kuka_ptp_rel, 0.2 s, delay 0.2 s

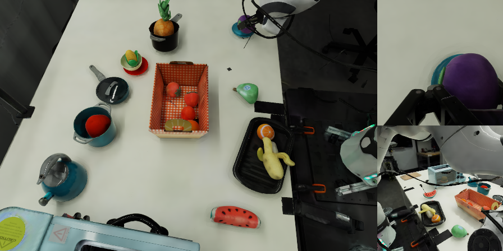R joints -31 37 -22 -113 123 166 68, 368 -559 38, 43 -46 -78, -77 -64 -5, 58. Camera 551 312 748, 2 -46 -89, -100 -8 2

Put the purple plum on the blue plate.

PTP_REL {A1 0.27, A2 0.10, A3 -0.30, A4 -0.03, A5 0.09, A6 -0.16, A7 0.08}
GRIP(18.6)
